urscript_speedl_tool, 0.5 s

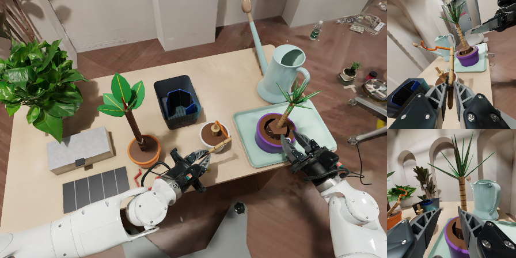R 295 654 341, -52 -4 85, 84 15 52, 35. L 37 681 295, 63 32 71, 58 41 -70, 10. Camera 817, 0 87 49, 100 0 0

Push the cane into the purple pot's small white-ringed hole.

speedl(in_tool([0.077, -0.124, 0.026, 0.03, 0.13, 0.35]), a=5) # right
rq_move(144) # right
speedl(in_tool([0.074, -0.002, 0.058, 0.21, 0.38, 0.15]), a=5) # left
rq_move(255) # left
